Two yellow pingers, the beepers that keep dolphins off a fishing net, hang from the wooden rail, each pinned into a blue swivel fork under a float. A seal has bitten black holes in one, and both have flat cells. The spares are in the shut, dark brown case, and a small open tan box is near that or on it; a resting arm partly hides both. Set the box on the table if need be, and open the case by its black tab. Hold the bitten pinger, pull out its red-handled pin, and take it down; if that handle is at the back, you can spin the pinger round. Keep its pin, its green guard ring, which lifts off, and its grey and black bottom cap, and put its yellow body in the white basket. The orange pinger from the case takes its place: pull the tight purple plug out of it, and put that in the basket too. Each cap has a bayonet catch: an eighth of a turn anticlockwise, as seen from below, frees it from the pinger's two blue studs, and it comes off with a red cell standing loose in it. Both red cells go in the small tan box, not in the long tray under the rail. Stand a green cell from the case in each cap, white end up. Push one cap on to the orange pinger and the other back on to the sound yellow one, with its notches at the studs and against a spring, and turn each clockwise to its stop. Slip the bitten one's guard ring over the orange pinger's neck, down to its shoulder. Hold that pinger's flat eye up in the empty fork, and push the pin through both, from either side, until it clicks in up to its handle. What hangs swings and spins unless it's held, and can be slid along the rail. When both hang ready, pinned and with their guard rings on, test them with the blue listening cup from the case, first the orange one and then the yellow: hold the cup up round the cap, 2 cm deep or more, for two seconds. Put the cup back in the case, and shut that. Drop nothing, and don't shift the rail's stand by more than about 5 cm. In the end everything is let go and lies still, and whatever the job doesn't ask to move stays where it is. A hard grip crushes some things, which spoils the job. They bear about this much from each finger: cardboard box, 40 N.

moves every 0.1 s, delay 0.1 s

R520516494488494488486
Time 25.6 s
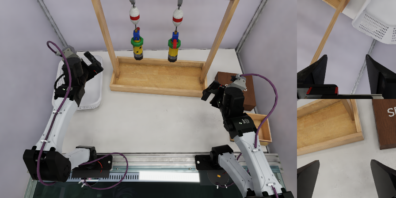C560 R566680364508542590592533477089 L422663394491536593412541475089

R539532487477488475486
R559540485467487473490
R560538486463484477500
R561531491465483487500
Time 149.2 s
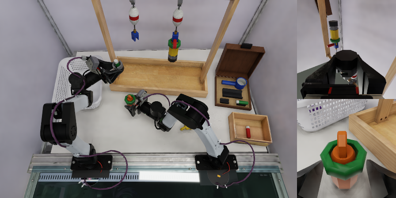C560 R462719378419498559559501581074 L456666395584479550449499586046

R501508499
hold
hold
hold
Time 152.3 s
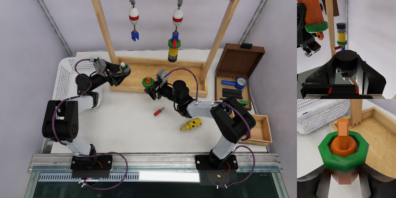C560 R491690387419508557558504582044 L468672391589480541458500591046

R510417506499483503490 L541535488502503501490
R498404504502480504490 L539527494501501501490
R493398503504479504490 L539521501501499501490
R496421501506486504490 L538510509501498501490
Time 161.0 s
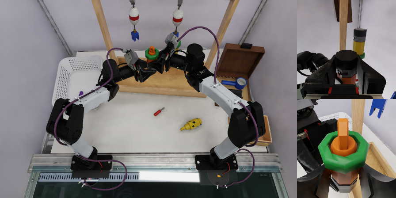C560 R492651393409499540540500591044 L496664391593491536464500593046

R508503512499525500490 L492501512499474500490
R509507511498527500490 L491506511498472501490
R509512511496527499490 L489511511498472501490
R509516512496527499490 L488514512497472502490
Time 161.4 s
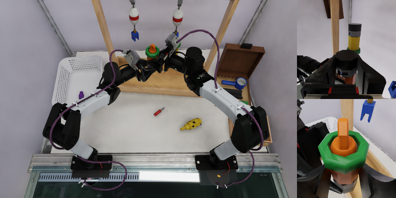C560 R493648393418496557557499582044 L496660392584489552447500585046

R504515507496524499490 L492514507497476501490
R501513502496520499490 L497512501497480501490
R500511500497514499490 L497510500499486502490
R500512500497508499490 L497510501499491502490
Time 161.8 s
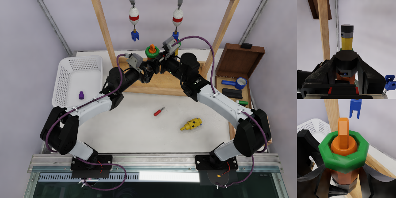C560 R493648394431496572572499570044 L496661392573489568432502573046

R500513500496504499490 L497512502499495502490
R500514500496502499490 L498512501499497502490
R499514500496502499490 L498512501499497502490
R499514500496502499490 L498512501499497502490
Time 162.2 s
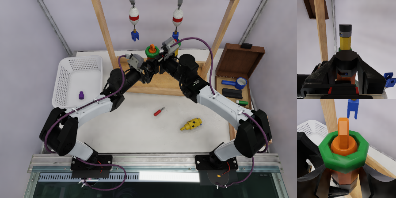C560 R493649394432496573573500568044 L496661392572489569431501572046

R499512500497502499490 L498511501499497502490
R499508500 L498507502
R500505501 L498503502
R500503501 L498502503
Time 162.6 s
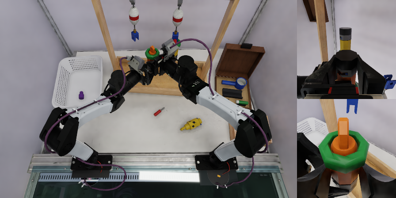C560 R493651394433498574574501567044 L496663391572491569431501572046

R500502501 L498501503
R500502501 L498501503
R500502501 L498501503
R500502501 L498501503
R500502501 L498501503
R499503501 L498501503
R500502501 L498501503
R500502501 L498501503
R500502501 L499501502
R501494502501500501490 L498510503497499502490
R502487502504501502490 L497519503494499504490
R502486502504501502490 L497519504494499504490
R502485502504501503490 L497518504495499504490
R502485502504501503490 L498518503495499504490
R502485502504501503490 L499518502495500504490
R502485502504501503490 L499518502495500503514
R502485502504501503490 L499518502495500503513
R501486502504500502490 L499518502495500503511
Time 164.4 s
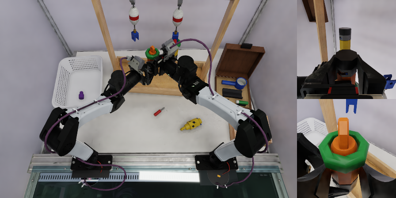C560 R494651394435498576576501565044 L495664393569491572428501569058

R499486499504497502490 L503517497495504504500
R498485498504497502490 L503516497495504503500
R498485498504496503490 L504515496496504503500
R499485498504497503490 L491517482495504503500
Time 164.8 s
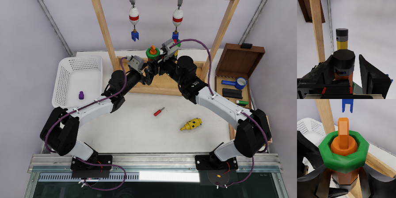C560 R494651395436499576576501564044 L495664393569492572428501569058

R499485498504497503490 L478517468496504503500
R498485498504498503490 L478526456495504504500
R499485499504499503490 L487523451496504503500
R495494508506500504490 L505532450496506504487
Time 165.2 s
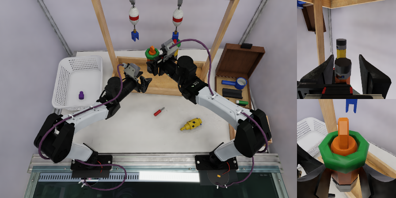C560 R493651394433498575575501567044 L487674385568500573427502568058

R490505517508500506490 L514548449493507507487
R485526525506501504490 L519555447493508509491
R484550530502502501490 L518550449495508508500
R484564531496504497490 L521540459499508505500
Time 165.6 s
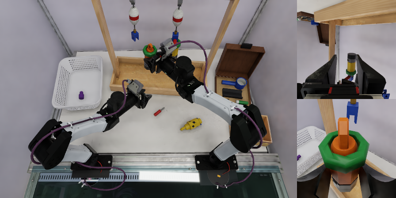C560 R488653400433489574574500567044 L491694368572517567432503573045

R485565530493507495490 L524532468502508501500
R486550528493509495490 L526535486502506500500
R486532528495511495490 L525538497502505499500
R484509527498509497490 L518525501502504498500
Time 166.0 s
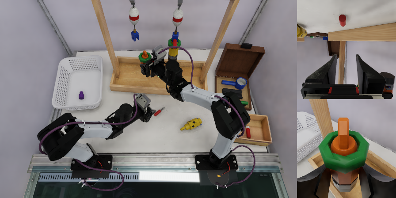C560 R484673409436500577577501564044 L496712361574527562435501576045

R481498524499507498490 L512509498503504498500
R483500522498505498490 L510487497505504495500
R486508521497505497490 L510481497505504494500
R488513521496504497490 L509484496504504495500
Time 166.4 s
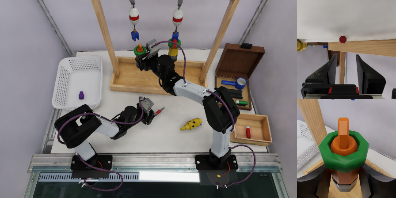C560 R477667417439495579579500561044 L497718362573529562435501576045

R489513520496504497490 L509486495504504496500
R493512514496503497490 L509486495504504496500
R497511508496503497490 L508486495504504496500
R501511503496503497490 L508487495503503496500
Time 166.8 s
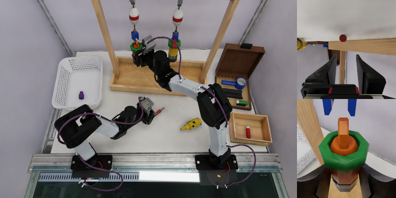C560 R474667421439495579579500561044 L497717362574527562436501577045

R502511502496503497490 L506490496503502497500
R502512502496503497490 L504493497502502498500
R502511502496503497490 L501497499
R502510501497503498490
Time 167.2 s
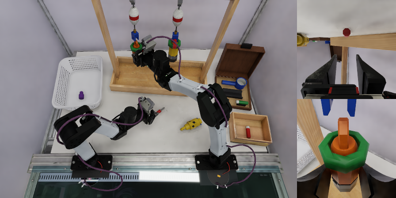C560 R474668421440497580580500560044 L499714361576523561437500578045

R501508501498502498490
R499506500
R498504499
R498501499
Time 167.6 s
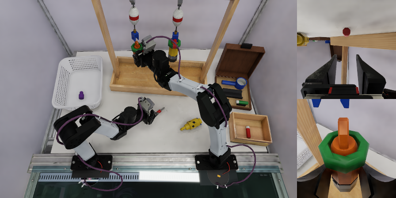C560 R475670422442500581581500558044 L499714361576523561437500578045

R498498498
R499497499
R499497499
R500497500
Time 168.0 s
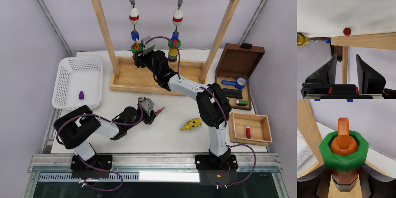C560 R475671422441501581581500559044 L499714361576523560438500578045

R500497500
R499497499
R500497500
R500497500
R500497500
R500497499 L504506506501499498500
R499497499 L509511511503499496500
R500497500 L511521512503499497500
R500497500 L510525512502499497500
R500497500 L509519511502499497500
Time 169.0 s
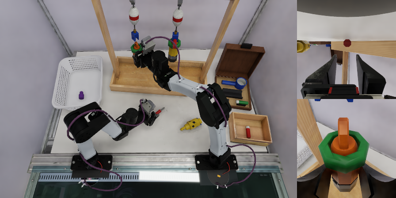C560 R475671422441501581581500559044 L500724361576527560438500578045

R500497500 L509515511502499497500
R500497500 L509505511503499497500
R500497500 L509498510503499496500
R500498500 L506498508
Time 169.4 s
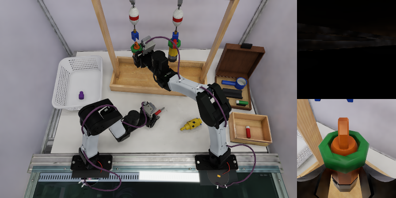C560 R475671422441501581581500559044 L501728362576525560438500578045

R500498500 L505498507
L505498507
L504498507
L504498506
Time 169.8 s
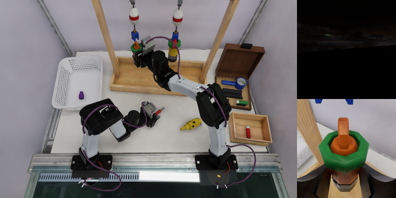C560 R475670422441500581581500559044 L502728363576525560438500578045

L502498504
L500498503
L499498503
L499499502
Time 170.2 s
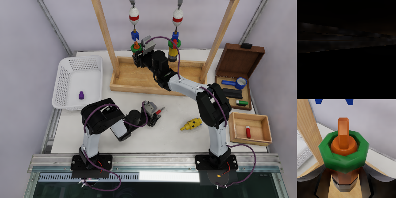C560 R475670422441500581581500559044 L502728364576524560438500578045

hold
hold
hold
L500500500499500500461
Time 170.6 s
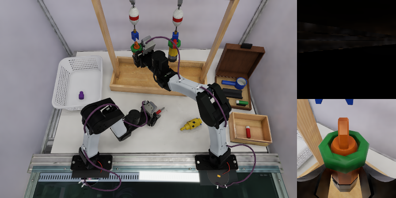C560 R475670422441500581581500559044 L502728364576523561438500578045

L500500500499500500461
L500500500500500500473
L500500500500500500492
L500500500500500500492
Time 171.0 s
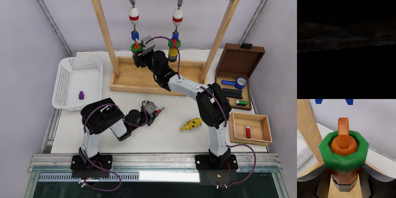C560 R475670422441500581581500559044 L502728364576523561438500578015

L500500500500500500492
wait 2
R499497499 L497496498497500503490
R498495497 L494491495495500506490
R498493497501499500490 L495480493495502507490
R497490496 L497472492496503506490
R498490496 L484467497497506506490
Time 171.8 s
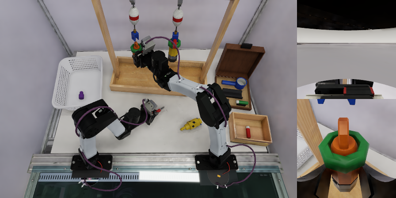C560 R474670422441500581581500559044 L502720364576525560438500578015

R499490497 L469467502497508507490
R499492497 L454463510499508507490
R499493497 L450461512500508507490
R500493497 L454462509499509507490
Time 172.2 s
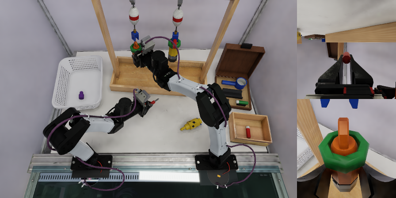C560 R474670422441499581581500559044 L489704371575524561437498578015

R500493498 L457463507499509507490
R500494498 L458462506497509506490
R501494498 L458462505496509506490
R501496498 L458461505495509505490
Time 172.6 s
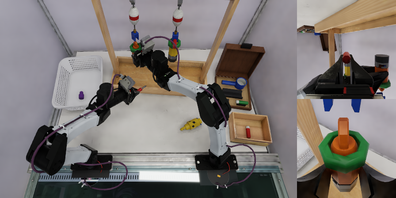C560 R474669421441499581581499559044 L473686379574523563437494577015

R501497498 L459460505493509504490
R501497499 L460460504492510502490
R501498499 L461459504491510501490
L462460506490510499490
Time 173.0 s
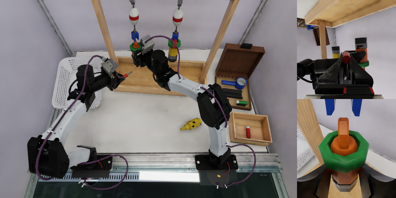C560 R474668421441499581581499559044 L457667387574523564436492577015

L462462508488509497490
L470465511489507496490
L478467513491505496490
L503473513493505497490
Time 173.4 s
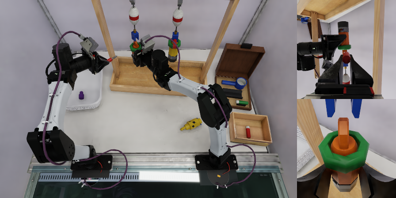C560 R474668421441499581581499559044 L443650397574524563436495576015

L521475515494504497490
L537479513495503498490
L546482512495502498490
L542492511495501498490
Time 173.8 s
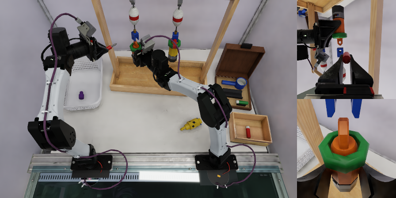C560 R474668421441499581581499559044 L450640403576522561439495579015

L533500513496500499490
L525508513495500499490
L524509513496501500490
L519505508
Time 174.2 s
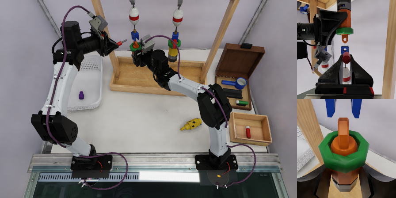C560 R474668421441499581581499559044 L459640406577523559439499580015

L513501504
L506499501
L504499500
L505500500
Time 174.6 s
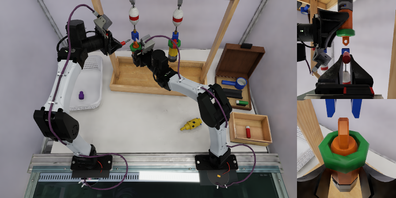C560 R474668421441499581581499559044 L461640407577524559440499580015

L505500500
L505500500
L504500500
L502501500
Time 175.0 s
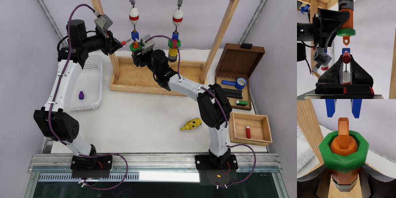C560 R474668421441499581581499559044 L462640407578524558440499580015

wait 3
R501498501499499500490
R503496501
R503491501
R502486501
R502480501
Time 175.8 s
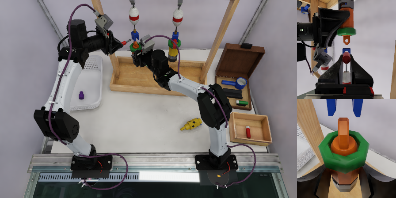C560 R474668420440501580580499560044 L462640407578524558440499580016

R501473501501498502490
R501474501502498502490
R502479501
R506486505 L502500502500498500490
